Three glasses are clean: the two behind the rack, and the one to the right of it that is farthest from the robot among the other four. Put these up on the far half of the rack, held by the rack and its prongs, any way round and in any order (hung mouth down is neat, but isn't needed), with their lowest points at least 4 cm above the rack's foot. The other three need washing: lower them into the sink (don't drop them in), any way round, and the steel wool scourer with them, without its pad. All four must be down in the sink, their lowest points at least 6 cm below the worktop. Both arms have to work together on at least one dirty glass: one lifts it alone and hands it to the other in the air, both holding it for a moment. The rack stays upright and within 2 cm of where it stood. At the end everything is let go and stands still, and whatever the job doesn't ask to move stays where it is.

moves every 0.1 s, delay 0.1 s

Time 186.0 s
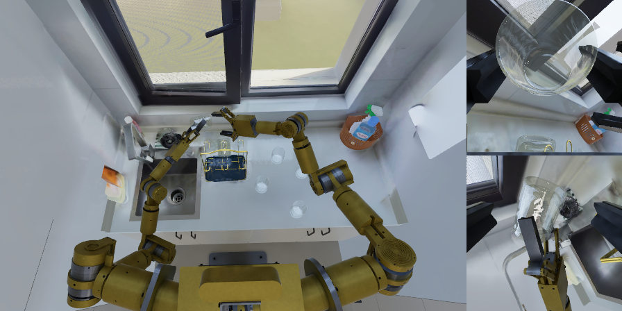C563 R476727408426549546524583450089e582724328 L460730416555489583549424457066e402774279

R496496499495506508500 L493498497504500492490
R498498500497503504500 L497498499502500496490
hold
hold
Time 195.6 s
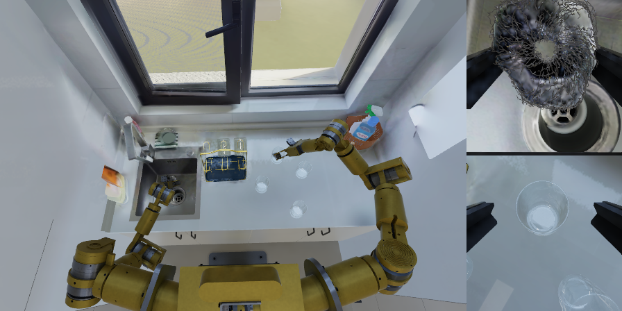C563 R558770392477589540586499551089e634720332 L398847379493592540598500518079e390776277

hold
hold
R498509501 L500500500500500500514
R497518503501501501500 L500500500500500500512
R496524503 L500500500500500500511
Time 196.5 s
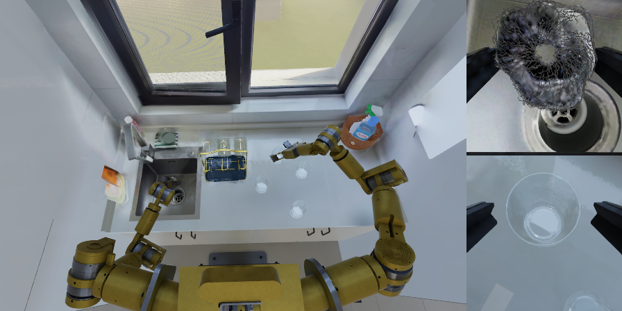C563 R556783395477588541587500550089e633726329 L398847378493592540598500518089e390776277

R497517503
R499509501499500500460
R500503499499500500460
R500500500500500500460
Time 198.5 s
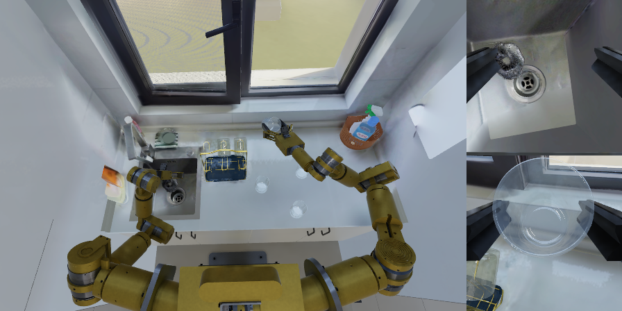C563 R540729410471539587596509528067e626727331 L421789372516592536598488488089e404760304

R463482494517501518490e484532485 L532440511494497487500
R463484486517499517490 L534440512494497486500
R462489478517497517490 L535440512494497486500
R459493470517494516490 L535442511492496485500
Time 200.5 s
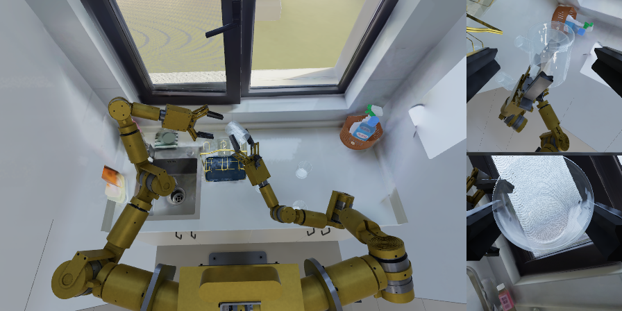C563 R502712386458459581572540557067e609763303 L486708388587549507543418538089e420704332

hold
L508503502501501500500
L516506504
L522509503500502501500
L526511503
L524512502
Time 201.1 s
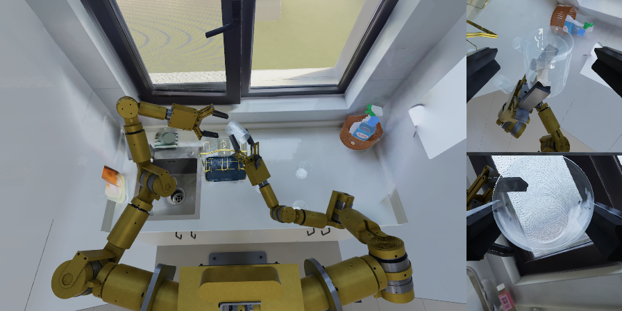C563 R502712386458459581572540557067e609763303 L494711391587549506543418537089e422704331

L521512500
L518511499
L516509499
L509505499500501501460
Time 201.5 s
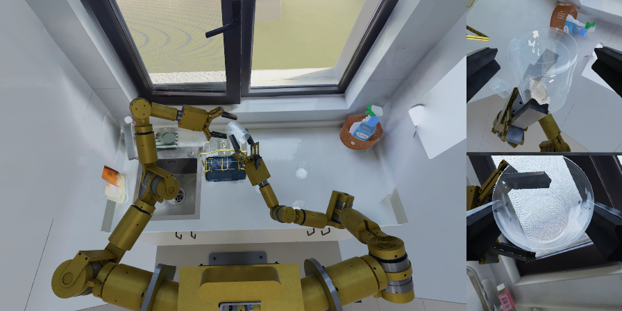C563 R502712386458459581572540557067e609763303 L502715391587549506544418537089e424706330

L502502498500501501460e494504502
L500500500500500500460e493505502
L498503502500499500460
L499501500500500500460
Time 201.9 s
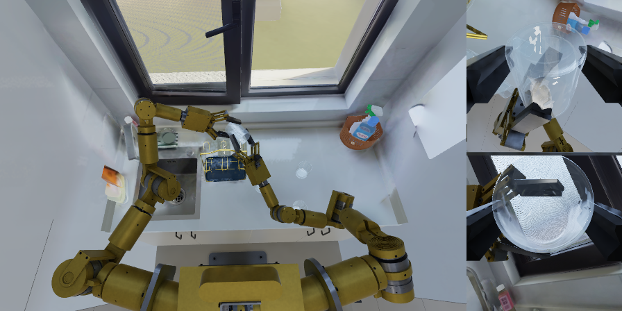C563 R503712386458459581572540557067e609763303 L503716390587550505545418536066e423706330

L500500500500500500460
hold
hold
R500500500500500500522
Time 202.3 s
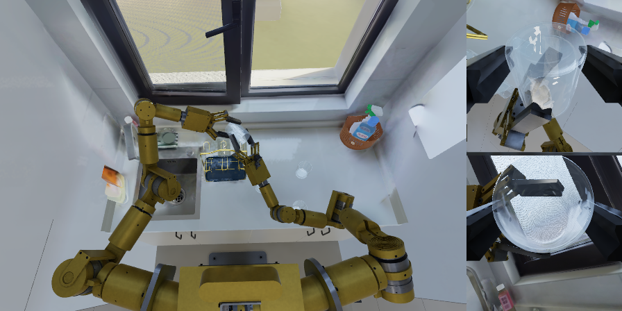C563 R503712386458459581572540557067e609763303 L503716390587550505545418537066e423707330

R500500500500500500522
R500500500500500500520
R500500500500500500506
R505505491
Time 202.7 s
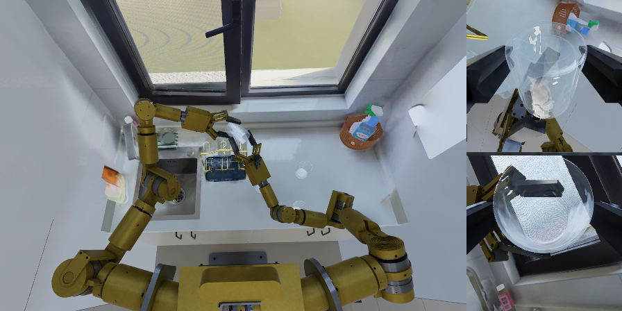C563 R503712386458459581572540557087e609763302 L503716390587550505545418537066e423707330

R509509482
R512516476499499499500e516505492 Le492503502
R513519474498500499500e517504492 Le491504503
R506519488493500497500 L492502504504501504490
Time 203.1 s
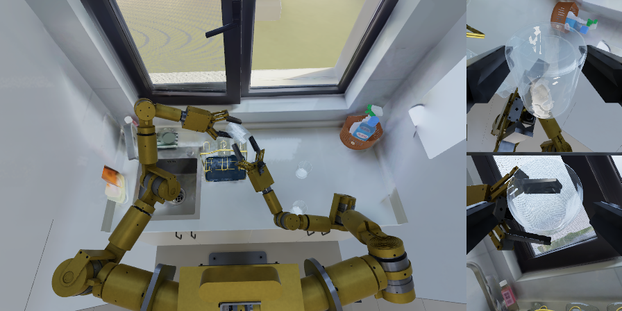C563 R508716377458460581572540557087e613764301 L503716391587550505545418537066e422706331

R498518501488500495500 L491497504507503505490
R495516513483501494500 L485494507512504508490
R491517520479500492500 L478493510516505511490
R489514522478500492500e478468540 L476495511518505513490
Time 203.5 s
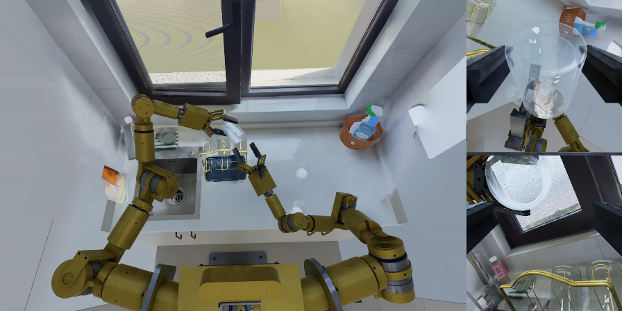C563 R506728381455488589578544545087e611760305 L496716393580559509557420519066e420702332

R491511524478501492500e473461542 L474497513519505514490
R492511520479501492500 L474503513520506514490
R496512519479501492500 L474507513520506514490
R501515511478499490500e485456531 L474516513519506514490
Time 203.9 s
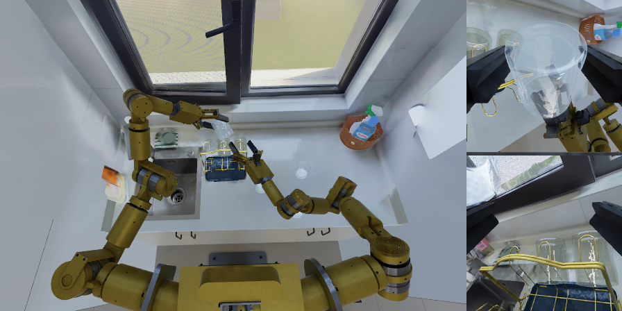C563 R503738390458526587585545528087e602746319 L484716399568570523573432490066e418701332

R510515507479499489500e491455529 L475525512519506514490e489527500
R520515499481497487500 L475534511519506515490e487538498
R528518491481496487500 L474541511519506516490
R537519482482496487500 L477541509517506514490
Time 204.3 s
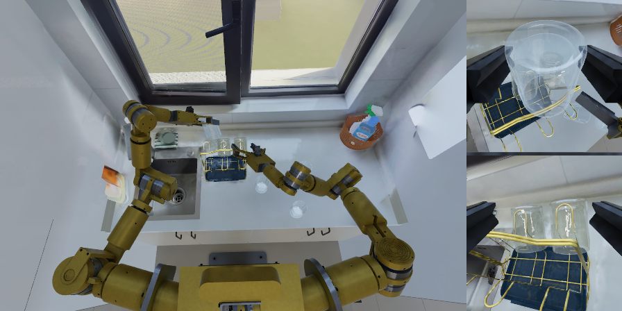C563 R510747388462560571592534520087e600731329 L472727405554574539584456467066e415712331

R546520475484495486500 L481541508515506513490
R548518471487494488500 L487535504511505510490
R547516469488495489500e527484508 L492528500507504507490
R547516466487497489500e522485506 L499517498503503504490
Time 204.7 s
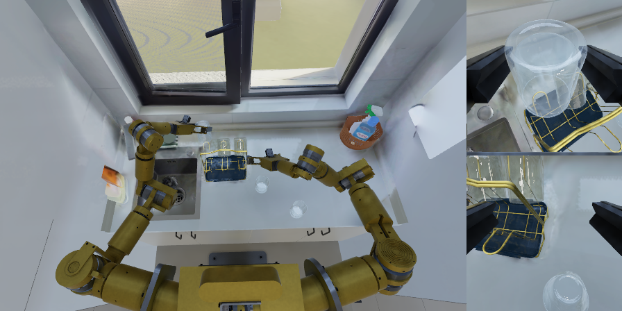C563 R529756374470580552595521522087e607724333 L463739409546573550586476456066e411726328

R545513465488498491500 L504509496
R542514460487500492500 L506504496e490501502
R540514458486501492500 L507503496e489501502
R537512456486502493500e514489503 L504504497
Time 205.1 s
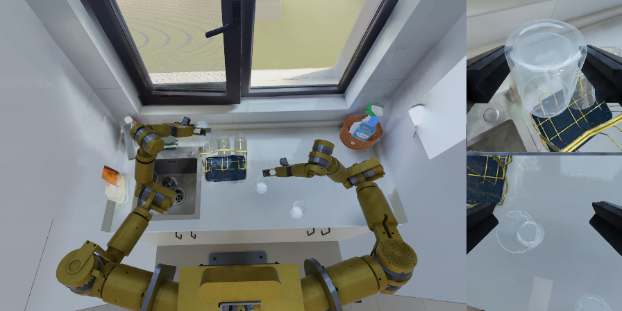C563 R548763356482593533597511520087e613720335 L463740409546573551586478455066e409728328

R537512454485504493500e516489502 L504503497
R538510454485505493500 L503502498
R534510452485506494500 L502501499
R529509455486506495500
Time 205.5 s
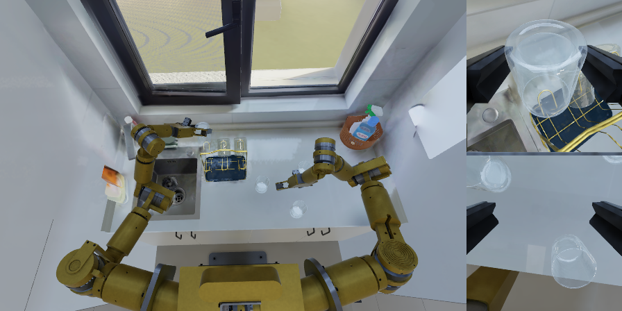C563 R564767336494599512599505510087e617719335 L464741409546573550586478454066e408728328

R527508456487506495500e516497499
R519506467491505497500e520491500
R516503479494504497500 Le492500502
R508502491497502498500 Le493500502
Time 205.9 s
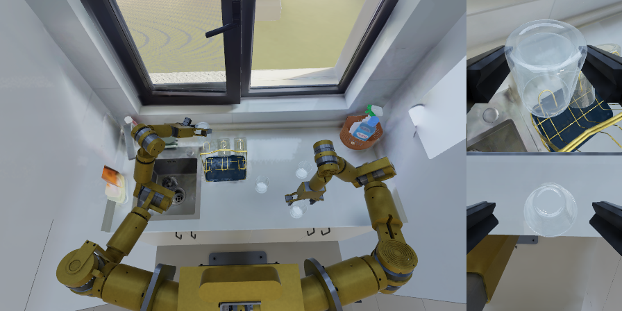C563 R572770322499600499600501502087e621719334 L464741408546573550586478454066e408728328

R502501498e506496500 L497500501
Re505495500
hold
hold
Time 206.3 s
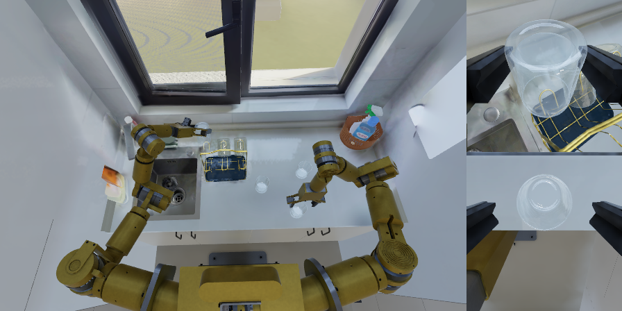C563 R574770320500600497600500502087e622718334 L464741408546573550586478454066e406728328

hold
hold
hold
R500507499496501500500 L501507498498499501490
R500514499491501500500 L502515496496498501490
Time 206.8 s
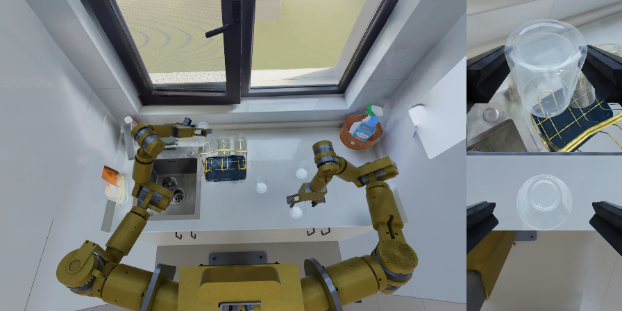C563 R573771320500600495600500501087e624719334 L464741408545574550586478455066e406728328

R501522498492501500500e521503495 L503520494494498502490
R502527498495501500500e522501494 L503523493493497502490
R504526498 L503522494493497502490
R503523498 L503523494493498503490
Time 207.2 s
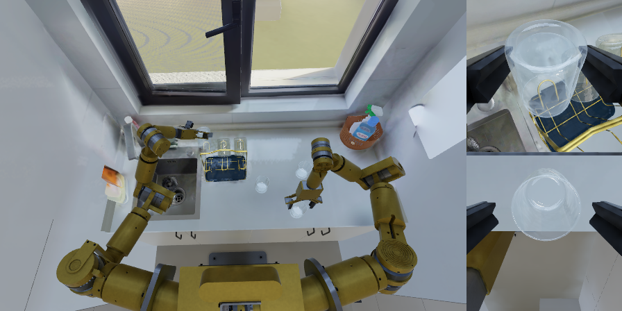C563 R573781320500599487600500501087e630721332 L464751406541580544589476461066e408729327

R501519497 L502521495494498502490
R501517497e508501497 L502520495495498501490
R501510498499500499460e507496499 L501520495495499501490
R504503499499500499460 L501519496495499501490
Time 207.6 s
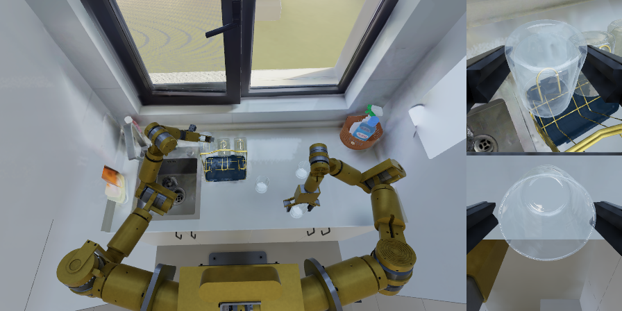C563 R574788319501599486600499501078e633724330 L465759404538584539591475466066e410729327

R501500500500500500460 L500516497496499501490
R500500500500500500460 L500514497496499501490
R500500500500500500460 L501508498e495500501
R500500500500500500460 L501502499e495500501
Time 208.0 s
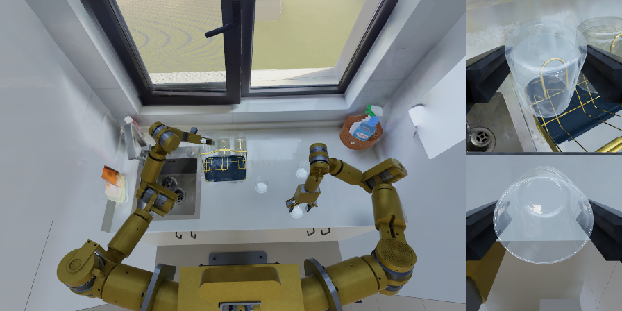C563 R574788319500599486600500501066e633723330 L465765403537586535591474468066e410730326

hold
hold
hold
L500500500500500500514
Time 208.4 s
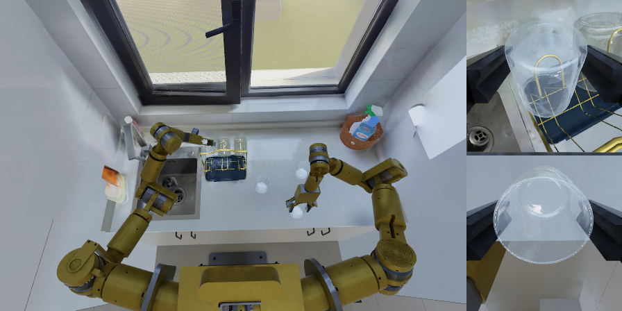C563 R574788319500599486600500501066e633723330 L466765402536587534591475468066e409729327

L500500500500500500513
L500500500500500500512
hold
R500489500 L498492499
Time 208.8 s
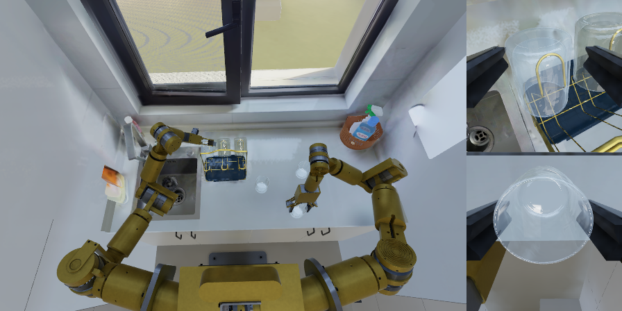C563 R574788319500599486600500501066e633722331 L466765403536587535591475468077e409729327

R500477500 L496484499
R493467505500501504490e501476507 L495474499e494485508
R486462509499502507490e505474506 L494469499e494483508
R476465518496505514490 L498462495505500494514
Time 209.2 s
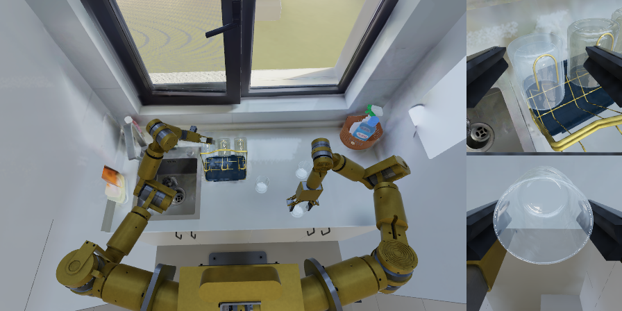C563 R571776319496599484600504500066e634717332 L464756402537586534591474468077e408726328

R464470523493506520490 L506457489508499488514
R462472526492508522490 L513457482510499483510
R461473525492508523490 L519458477511500479500
R461473525492508523490 L521467471509503477500
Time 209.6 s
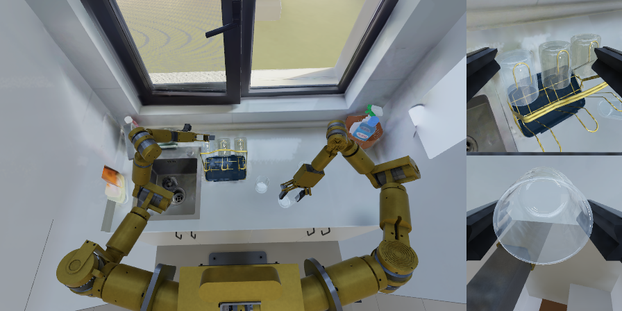C563 R554763329462589475593536489066e639717331 L468736395555569547584458464089e407732326

R461473525491508523490 L520475466507506477500
R461474525491508523490 L519483464505507477500
R460474525491507523490 L520489463503507477500
R460474523491507523490 L519493462501508478500
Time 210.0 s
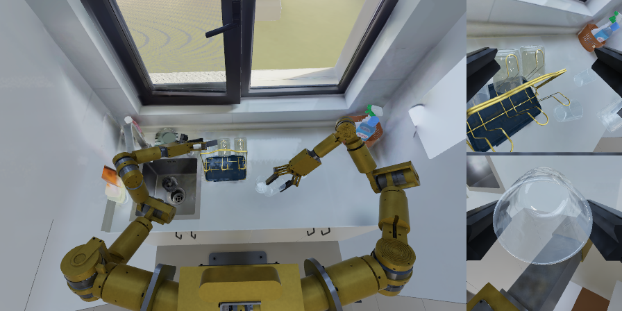C563 R538752339435570471576561476066e640723328 L476728383576545546564439454089e407748316

R459474524490507524490 L518495462501509478500
R460475523491506524490e478534492 L512497465501508477500
R459474523490507523490 L509500466500508477500e494540444
R457472522490507524490 L500504473500506479500e486535445
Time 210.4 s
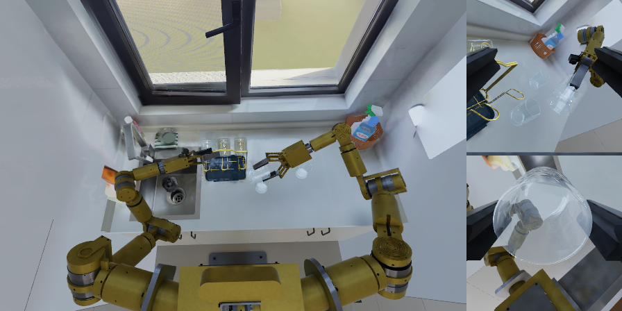C563 R518738351410534473543580458066e632736325 L485722365593509534528424442090e409766295

R458474522491506524490 L490509480500504481500
R461475520491505523490 L484512490499502486500
R463476519491505521490 L483511497498500490500e483512474
R472482514494504515490 L491506499499500495500e479508486
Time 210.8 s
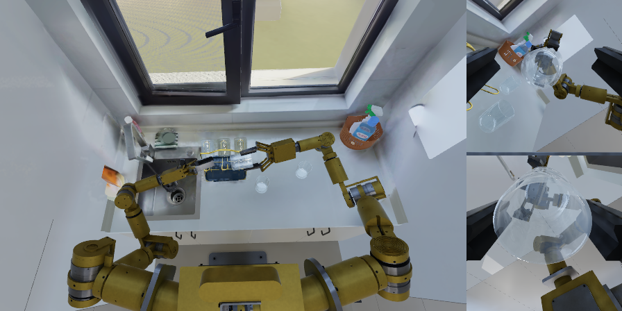C563 R502727361402498480510583446066e619747321 L479723360594486531508420440090e405774279

R479486508496502511490 L497508500
R490493504497501506490 L499503500
R497498501
hold
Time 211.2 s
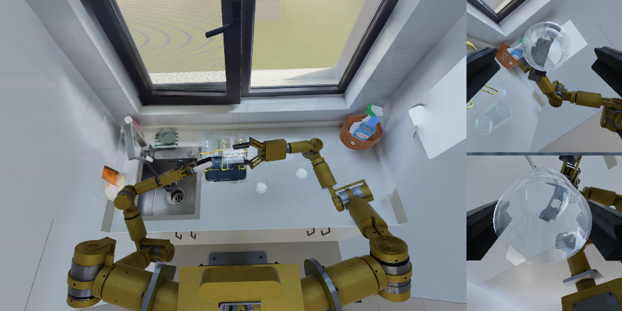C563 R496723363402488482501582442066e611750319 L478725360594486531507420441090e402776276

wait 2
L509499501
L518498502
L525497503499500500500
L528496504e501498503
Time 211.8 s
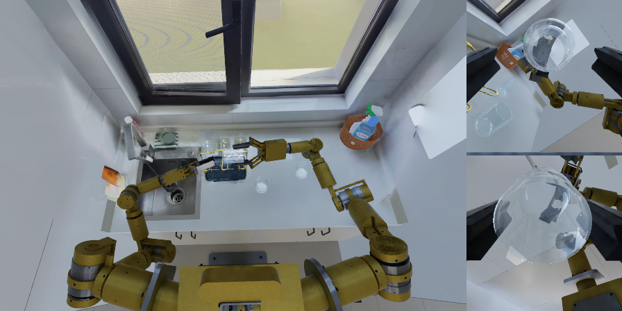C563 R496723363402488482501582442066e611750319 L484726362594487532509420441090e404775276

L527495504e495499505
L524500505
L520498505
L517497504e496498507
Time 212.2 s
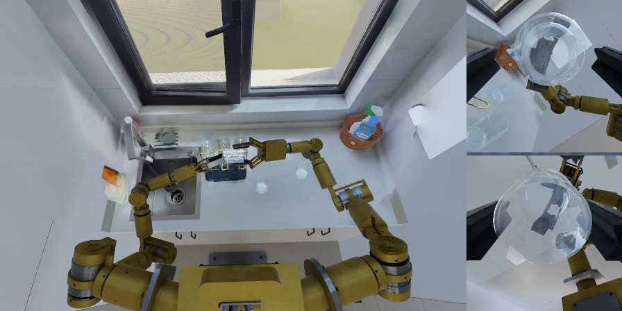C563 R496723363402488482501582442066e611750319 L494724364594487532509419441090e404775278

L509498502500501500460e486500506
L502502500500501501460
L500501501500500500460
L500500500500500500460e487501501
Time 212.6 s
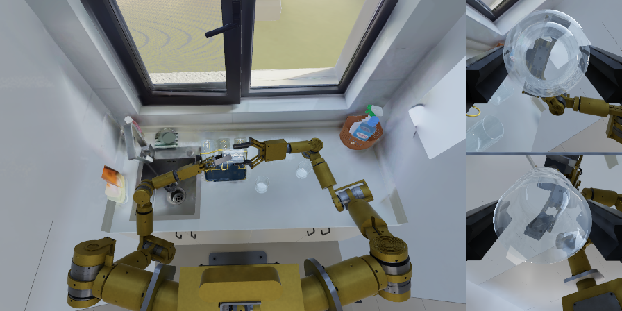C563 R496723363402488482500582442066e611750319 L497723365594487531508419441066e403774280

L500500500500500500460e487501501
L500503500500500501460
hold
hold
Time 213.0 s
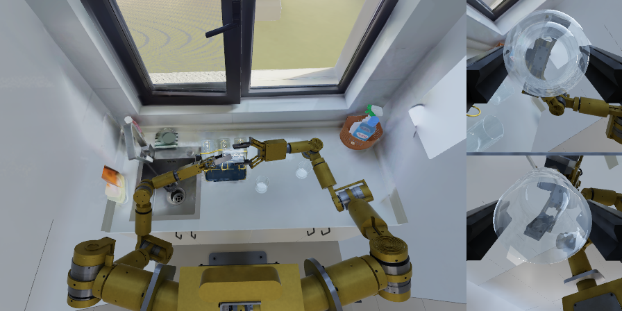C563 R496723363402488482500582442066e611750319 L497723365594487531508419442066e400774280

hold
hold
hold
hold
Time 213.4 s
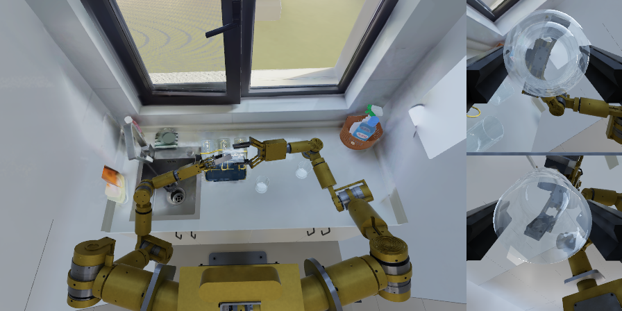C563 R496723363402488482500582442066e611750319 L497723365594487531508419442066e400774280

hold
hold
R500500500500500500522
R500500500500500500522
R500500500500500500520
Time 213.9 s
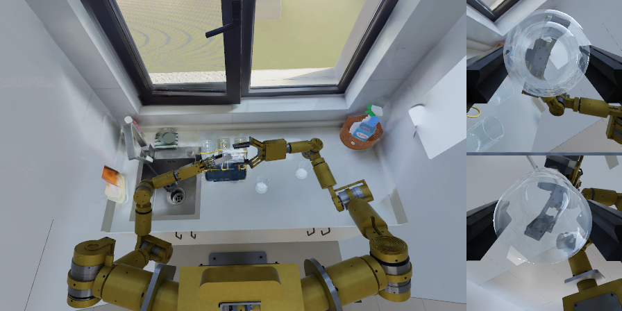C563 R496723363402488482500582442074e611750319 L497723365594487531508419442066e400774280

R500500500501500500507 Le488501501
R512502502 Le485501501
R524503504 L499503500
R536507507501500498500
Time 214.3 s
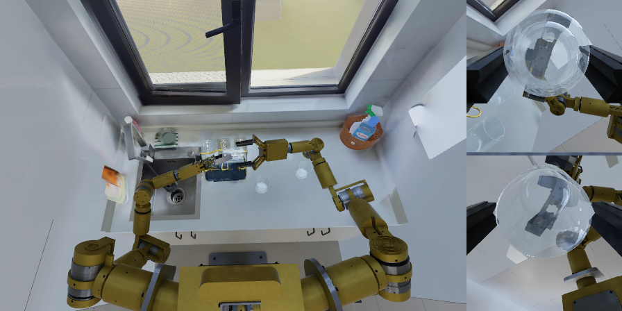C563 R501723363403487482500582442087e614749320 L497724365594487531508420441066e397774281

R544511508503499496500
R543516507510497489500 L503500504499496503490
R539519505515496484500 L504502509498493506490e497499501
R539519505517495482500 L506502512498489510490e505496506
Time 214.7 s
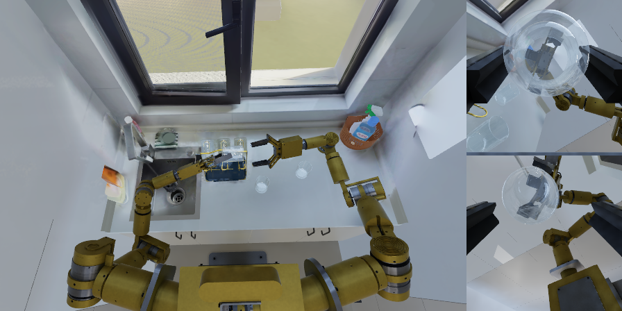C563 R518730365403503476515587453087e624741324 L497724367593492537515418444066e399773282

R539520505518494481500 L509503515498486515490
R539518505518494481500 L504501515497486517490
R538518505518495480500 L500499514496487519490
R539518505519494481500 L488496509496491519490e508467554
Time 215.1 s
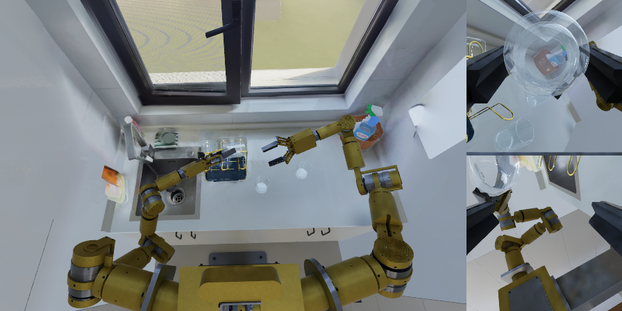C563 R534740366412538473544588480087e632726330 L497730375580521556548423459066e405767291

R539519504519494481500 L478494504496495519490e495460562
R538519504518494481500 L460494499495502517490
R539520504518493481500 L448493491493508514490
R539520504518494481500 L441495490493509512490
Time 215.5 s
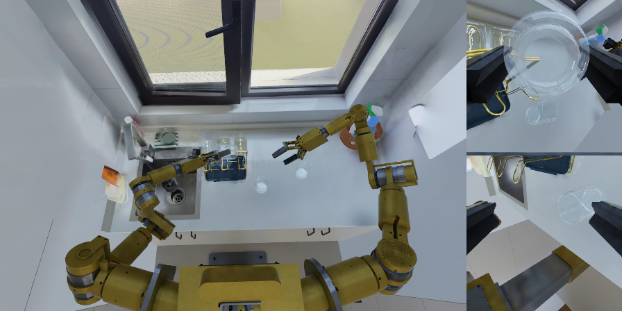C563 R549749367427565478565576505087e638717331 L486730372574544550564432465066e404754310

R539520503519494481500 L439501490493510512490
R540521503518494480500 L441513492495508513490e479475522
R540520502518493480500e514496495 L443522495496505514490e481483513
R539520502518493481500e514499493 L451532496497502515490
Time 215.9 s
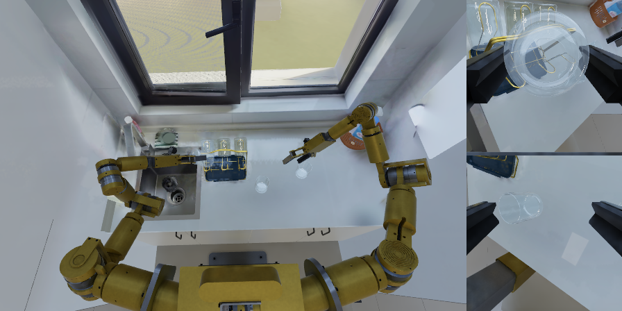C563 R568759368455589496584544533087e646712329 L458737365568565533573443462066e392742323

R538521502518493481500 L453539501500500517490
R537520502517494482500 L458547503501499518490
R536519502516494483500 L462552504502497519490
R527515501512495487500 L467556501503497518490e476521481
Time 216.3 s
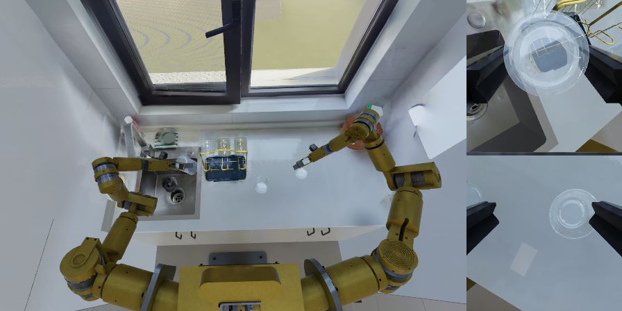C563 R583767370479596517587510548087e652711326 L440755367548580536586465463066e384744321

R519510500508497491500 L469558499503497518490e477525476
R509505500504498495500 L470561495501495517490
R502501500 L474562491500494515490
L479563482499494513490
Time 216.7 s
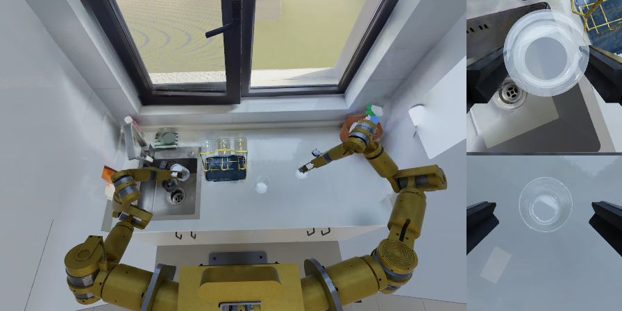C563 R588770370486596524586499551087e655711325 L428778366525588542594488469066e378754310

L481562477498493512490
L487560471496492509490e508533457
L493559465495491506490e514533453
L501558458493490502490
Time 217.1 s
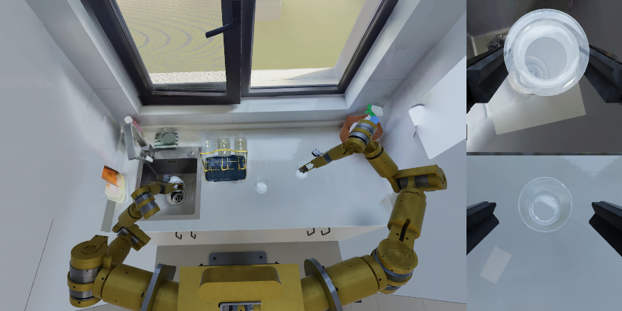C563 R588770370486596524586499551087e655711325 L421799359508590542598500481066e377764297

L502555456493490502490
L501553462494492502490e507520452
L501551468494494501490e507517453
L501543481496495501490
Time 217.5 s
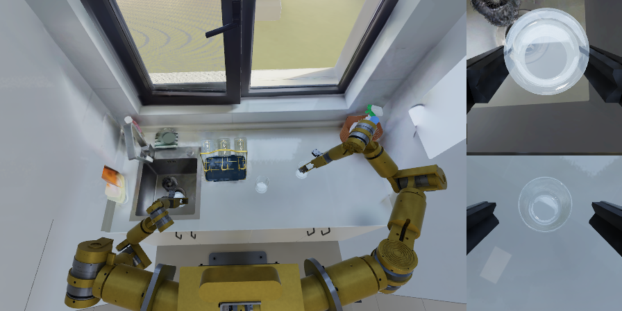C563 R588770370486596524586499551087e655711325 L421823343500594534600501497066e380774278

L501536492
L498528498
L498522499
L498512500e502502492
